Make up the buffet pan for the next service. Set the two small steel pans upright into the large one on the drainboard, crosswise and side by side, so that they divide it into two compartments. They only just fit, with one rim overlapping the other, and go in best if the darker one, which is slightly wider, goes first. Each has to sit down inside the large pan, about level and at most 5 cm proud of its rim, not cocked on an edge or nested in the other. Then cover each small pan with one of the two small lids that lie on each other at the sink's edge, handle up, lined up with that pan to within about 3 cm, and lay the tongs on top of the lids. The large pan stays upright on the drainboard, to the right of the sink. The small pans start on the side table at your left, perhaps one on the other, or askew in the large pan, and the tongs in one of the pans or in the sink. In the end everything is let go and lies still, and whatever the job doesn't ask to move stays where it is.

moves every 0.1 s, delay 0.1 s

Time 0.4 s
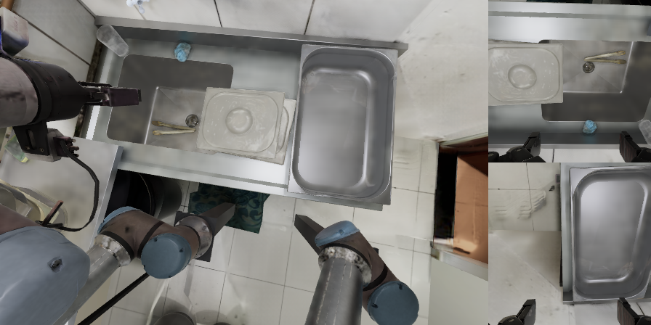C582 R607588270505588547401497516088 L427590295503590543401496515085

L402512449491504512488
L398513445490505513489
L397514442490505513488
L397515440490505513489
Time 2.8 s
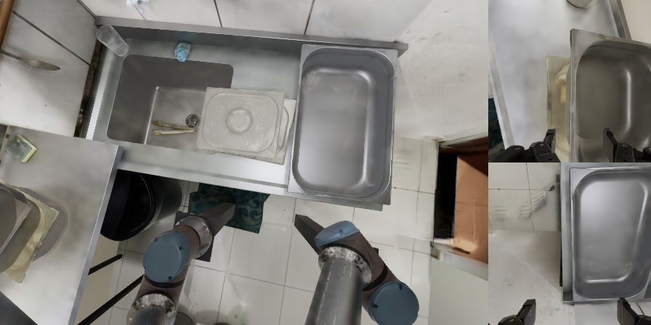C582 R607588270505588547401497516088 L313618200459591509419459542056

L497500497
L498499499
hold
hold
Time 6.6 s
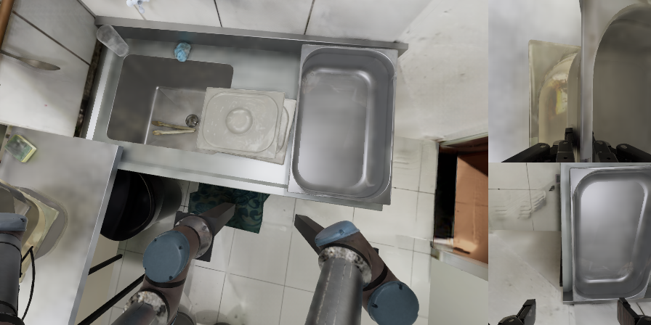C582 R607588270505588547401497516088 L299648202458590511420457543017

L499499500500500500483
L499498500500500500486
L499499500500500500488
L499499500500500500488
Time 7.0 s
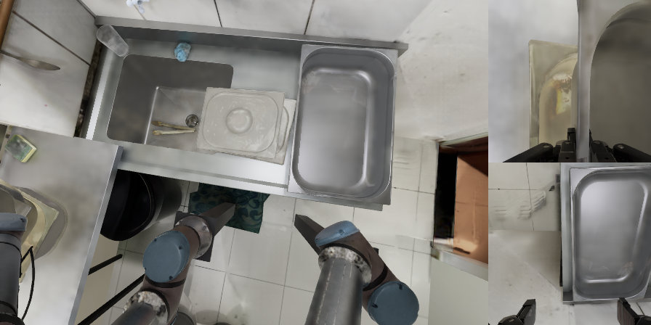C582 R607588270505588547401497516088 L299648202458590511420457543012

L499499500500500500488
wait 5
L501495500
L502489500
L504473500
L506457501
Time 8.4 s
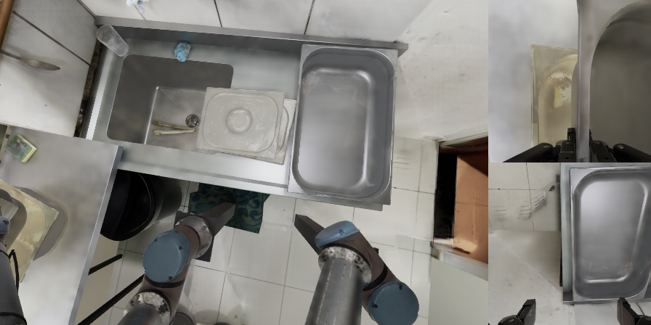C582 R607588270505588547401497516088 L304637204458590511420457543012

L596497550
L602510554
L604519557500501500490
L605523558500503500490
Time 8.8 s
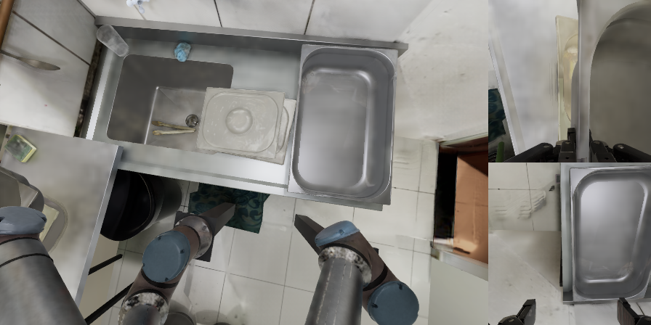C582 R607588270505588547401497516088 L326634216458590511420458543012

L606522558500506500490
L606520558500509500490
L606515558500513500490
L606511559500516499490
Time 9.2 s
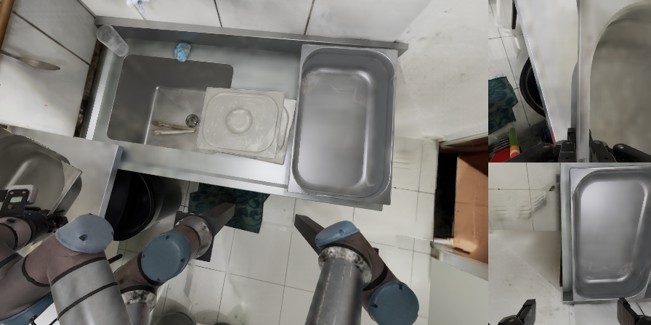C582 R607588270505588547401497516088 L352638231459590513422458546012

L606506559500520499490
L607503559500523499490
L607500559501525499490
L607497559501526499490
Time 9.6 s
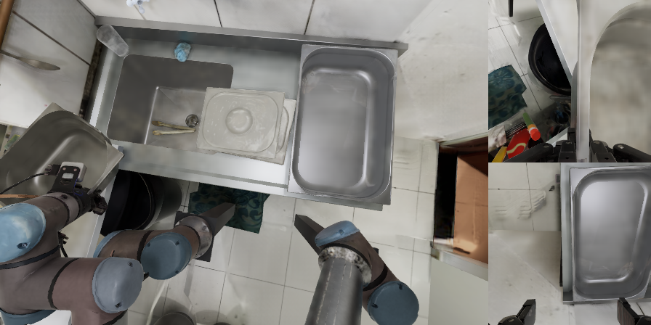C582 R607588270505588547401497516088 L377640247463591518429459557012

L609497558501526499490
L611497556501525499490
L613497553501524499490
L615498550501523499490
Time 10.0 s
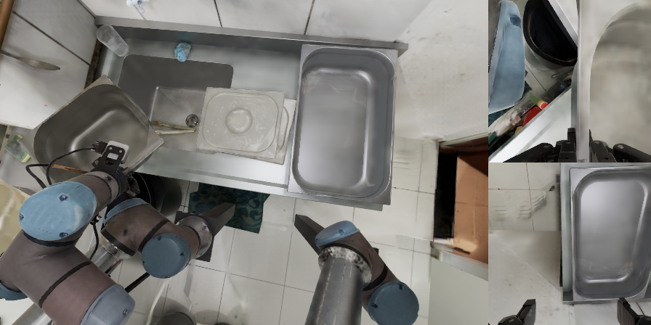C582 R607588270505588547401497516088 L403639261469591527442460571012

L617498546500523498490
L619499543500522498490
L620500539500521498490
L621501537500520498490
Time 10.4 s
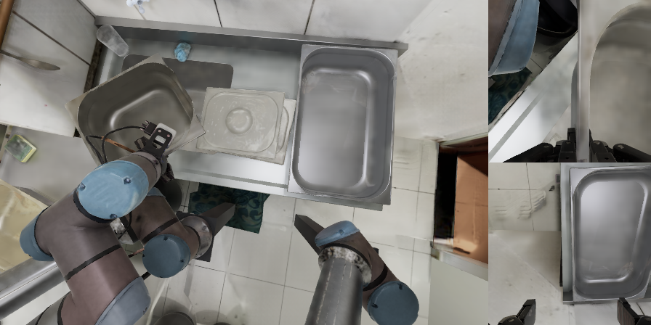C582 R607588270505588547401497516088 L431639273476591532456460580012

L622501533500519499490
L623502531500518499490
L624502529500517499490
L625503527501517499490
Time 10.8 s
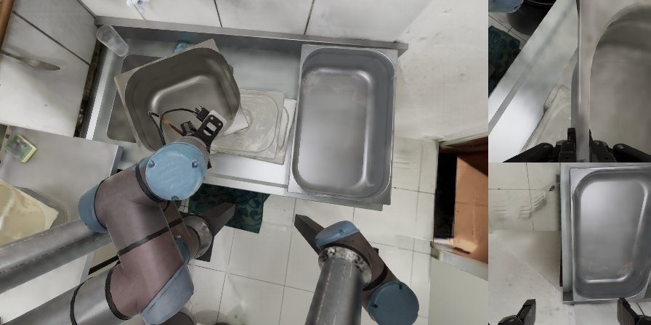C582 R607588270505588547401497516088 L459639282482592536469461586012

L625503526501517499490
L626503526501517499490
L626503526501517499490
L625503526500517499490
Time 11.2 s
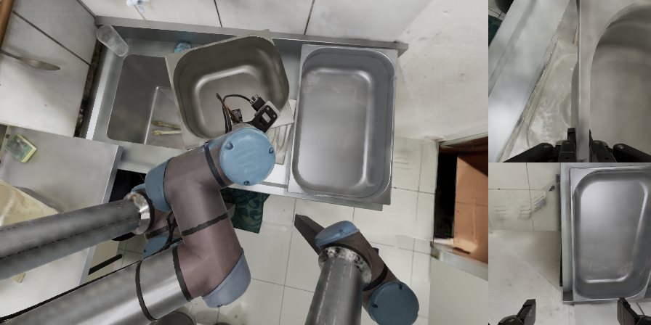C582 R607588270505588547401497516088 L489639289488592538481460590012

L625503526500516499490
L625504525500516498490
L625504525500516498490
L625504525500517498490
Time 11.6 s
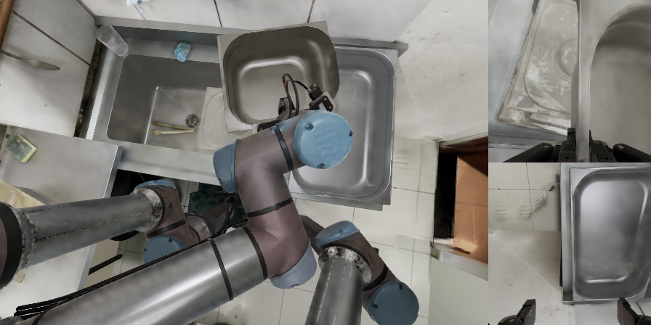C582 R607588270505588547401497516088 L519639295495592539493461592012

L621507523500516499490
L616511521501515499490
L602518515501512499490
L589525509501510499490
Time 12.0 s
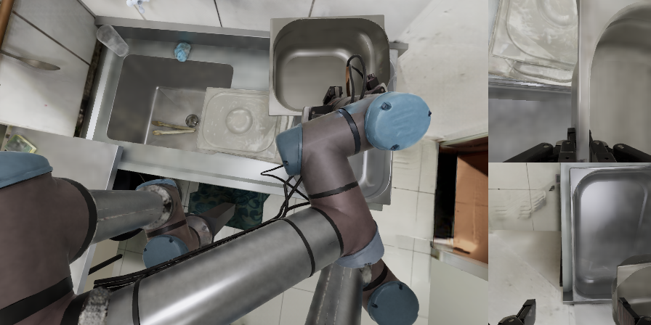C582 R607588270505588547401497516088 L544640300500592539503461592012

L568524505500507499490
L551522502500505500490
L532516500500503500490
L519510500
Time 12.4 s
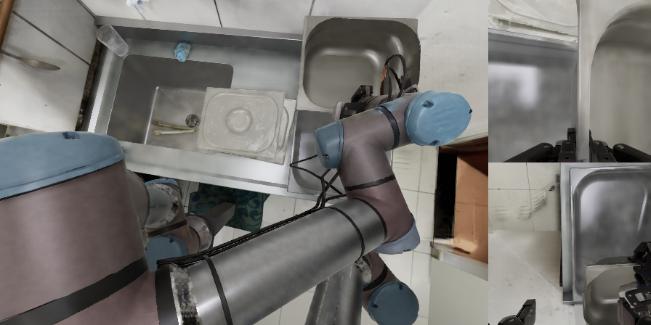C582 R607588270505588547401497516088 L565646303504592540510460591012

L510506499
L505503499
L503501499
L502501499
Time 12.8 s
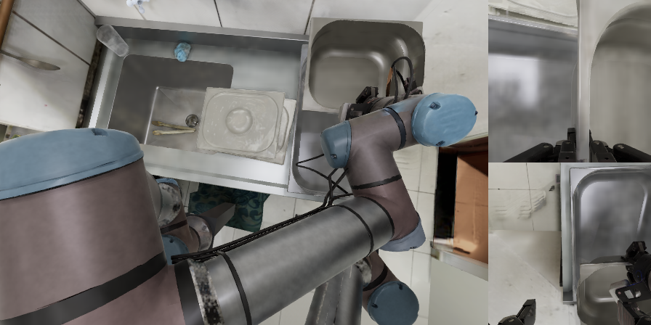C582 R607588270505588547401497516088 L569648303505592539511460591012

hold
hold
hold
hold
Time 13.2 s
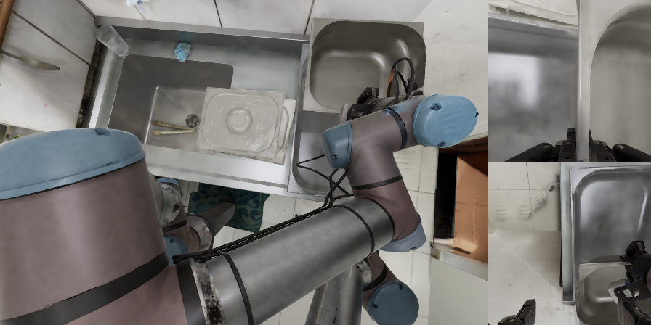C582 R607588270505588547401497516088 L569648303505592539511460591012

hold
L499504500499500500490
L499509499498500500490
L498521498495500500490
L497533497492500501490
L496540499492500501490
L497542500493500501490
L498540503495500501490
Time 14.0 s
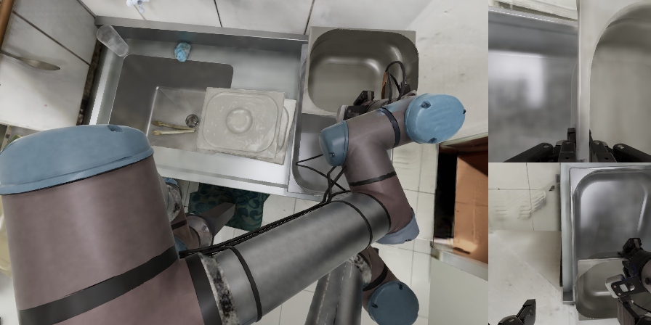C582 R607588270505588547401497516088 L569654302505594535512465593012

L498537504497500500490
L499535505
L499534506
L499532506
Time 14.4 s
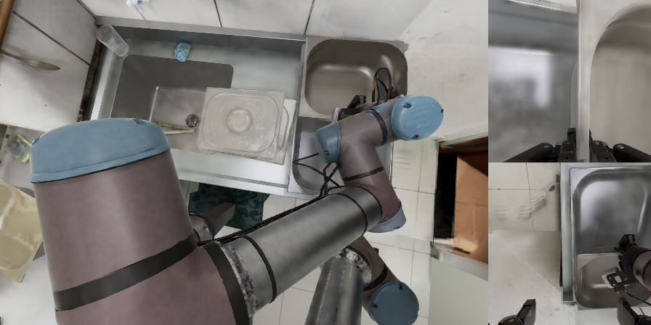C582 R607588270505588547401497516088 L569662303505595532512467594012

L499530506
L498524505
L498519504
L498513503499500501532
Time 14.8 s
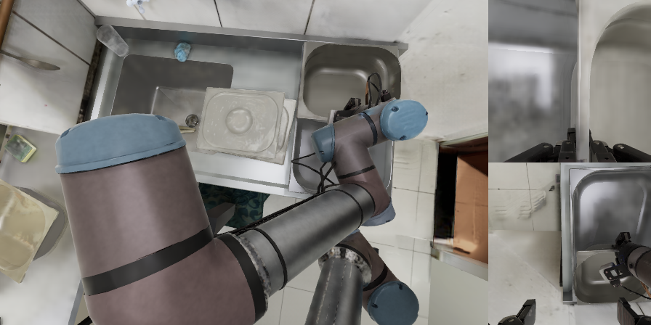C582 R607588270505588547401497516088 L569670304505595532512468594012

L498508502499500501532
L498505501500500501532
L498504500500500500532
L498503500500500500522
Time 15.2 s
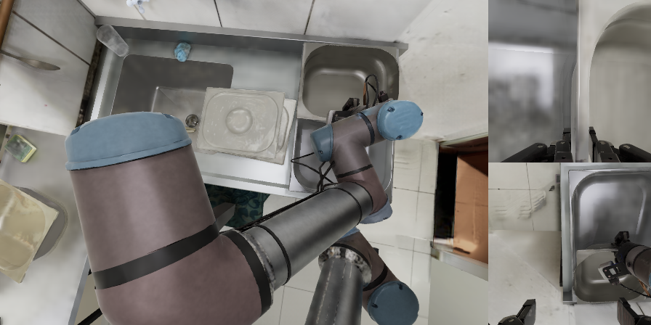C582 R607588270505588547401497516088 L569672305505595532512468594029

L498502500500500500508
L498502500
hold
hold
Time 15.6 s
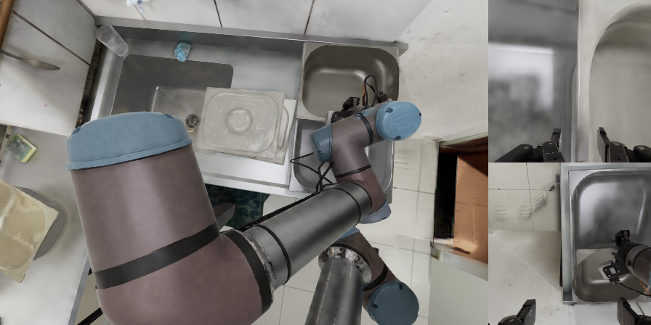C582 R607588270505588547401497516088 L569672305505595532512468594043

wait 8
L501494498
L500489496
L499473491
L499457486
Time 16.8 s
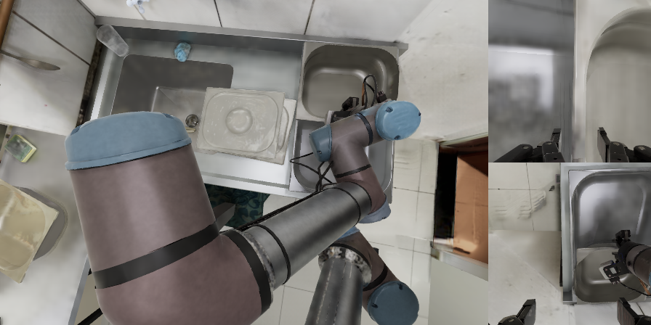C582 R607588270505588547401497516088 L568672305504595532512468594044

L491437484
L483421484
L461424483500492500500
L442433482500485500500
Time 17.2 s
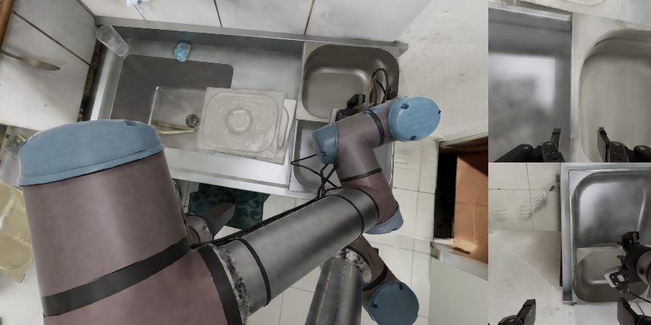C582 R607588270505588547401497516088 L567659301504595532512468594044

L419453480500473501500
L401472478500465502500
L389485476501458502500
L382494475501455502500
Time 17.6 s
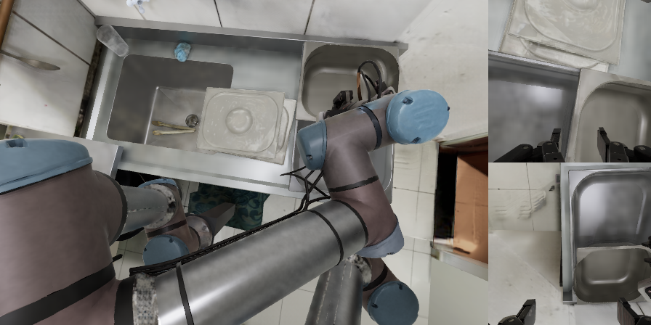C582 R607588270505588547401497516088 L550646297498595532494468595044

L377498475501453502506
L376500475501452502506
L375501475501451502507
L375501474501451502507
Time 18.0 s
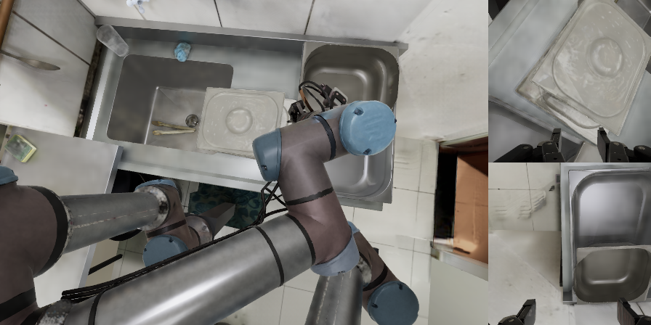C582 R607588270505588547401497516088 L525645291486595529464467587044

L375501474501451502500
L375501473501451502500
L376501473501452502500
L376501472501453502500
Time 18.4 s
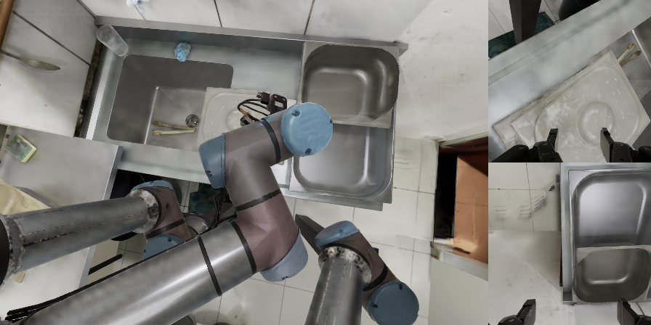C582 R607588270505588547401497516088 L491645285472594520430466562050

L377500472500454502505
L377500471500454502505
L377499470500456502506
L378498469500457502506
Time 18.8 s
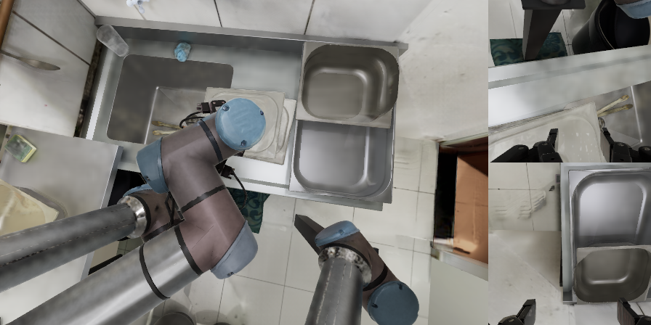C582 R607588270505588547401497516088 L462645278465593508412464531053

L378497469501458502500
L379496468501459502500
L379495467501460502500
L379494467500461502500
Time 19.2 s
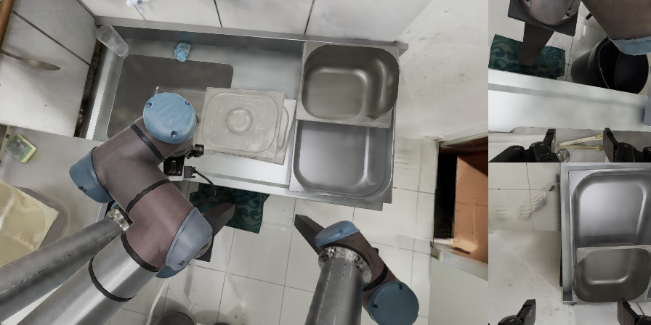C582 R607588270505588547401497516088 L432644272463593496407463498056

L379493466500463502500
L380493466500464501500
L380492465500465501500
L380491466501466501500
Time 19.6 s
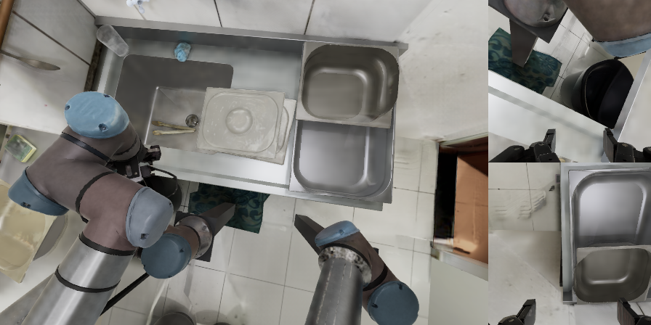C582 R607588270505588547401497516088 L403642264465592484413462469056

L380490466501466502500
L379490465501467502500
L379491467500468502500
L379493468500469501500
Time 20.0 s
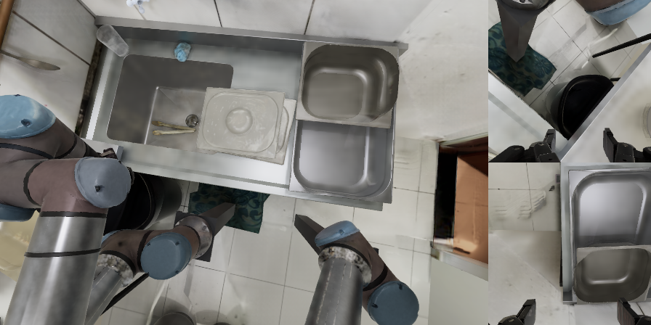C582 R607588270505588547401497516088 L375640256470592476425461446056

L378496472500471501500
L377499475500473501500
L377504481500477501500
L376508485500480501500
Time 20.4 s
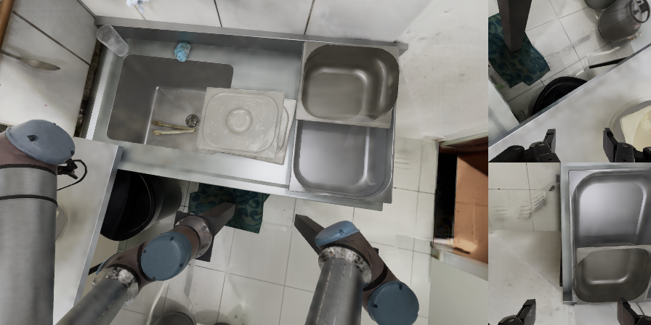C582 R607588270505588547401497516088 L346639250476592469441460430056

L376514491500484501500
L376517496500486501500
L380520499500489501500
L385520501500490501500
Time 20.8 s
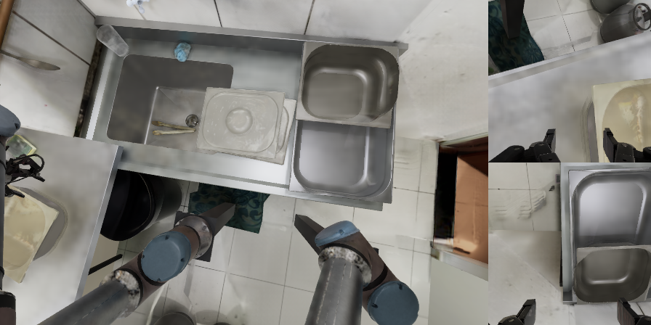C582 R607588270505588547401497516088 L317641248480592465452460422056

L406518501500493501500
L425515501500494500500
L451510500500496500500
L470506500
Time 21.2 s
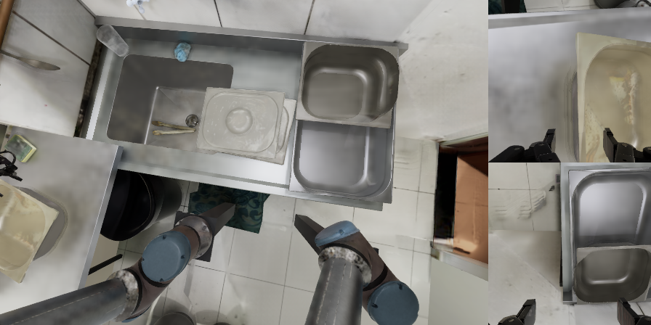C582 R607588270505588547401497516088 L294645248482592464458460419056

L484503500
L492502500
L497501500
hold
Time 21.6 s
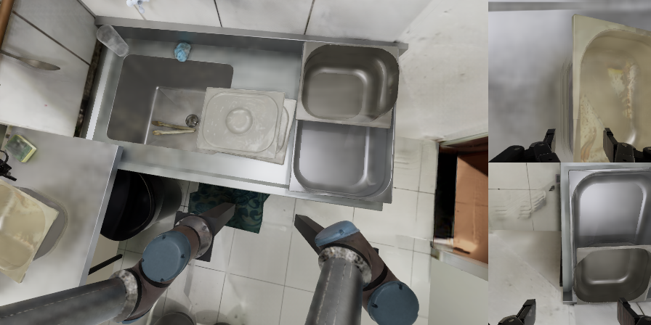C582 R607588270505588547401497516088 L288646248483592464459460418056

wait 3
L500504498
L500509496
L499522490
L499534484500499500500
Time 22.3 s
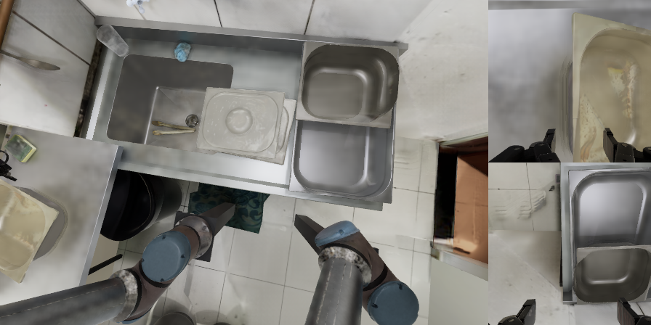C582 R607588270505588547401497516088 L288647248483592464459460418056

L498543481
L497549478
L496548479
L495546481
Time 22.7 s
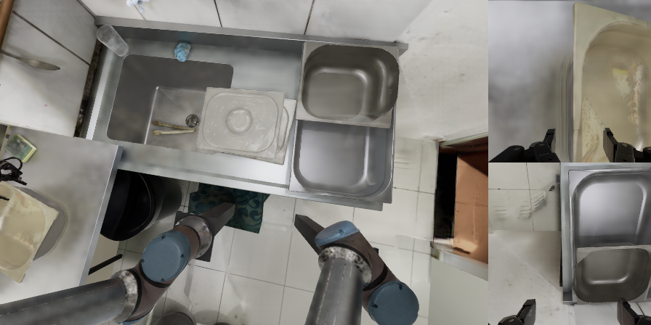C582 R607588270505588547401497516088 L287656244483592464460460418056

L495537485
L496529488
L497520492
L499512495
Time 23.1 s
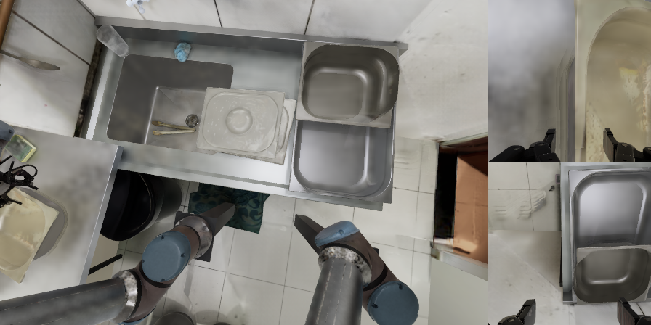C582 R607588270505588547401497516088 L286665240483592464460460417056

L500507497
L500504498
L500502499
hold
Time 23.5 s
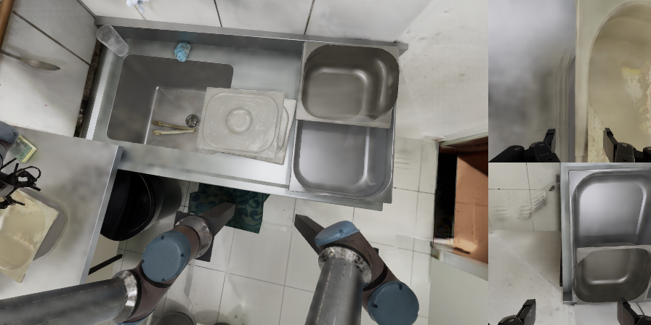C582 R607588270505588547401497516088 L286668239483592464460460417056

hold
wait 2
L501500500500499500460
L500499500500499500460
L500500500500499500460
